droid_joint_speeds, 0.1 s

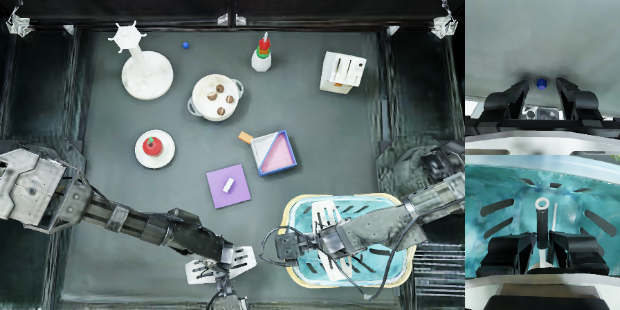R joints 26 -3 32 5 59 15, -153 -207 81, -7 -3 -100, 98 16 -7, 14. L joints -20 32 -1 -21 47 67, -228 13 14, -33 -9 -94, 26 -97 1, 40. Camera -120 0 850, 21 0 -98, 0 -100 0

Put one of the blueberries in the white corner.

[-0.02, 0.00, -0.01, 0.04, 0.00, -0.05, 1.00, -0.01, 0.00, 0.00, 0.00, -0.01, -0.01, 1.00]
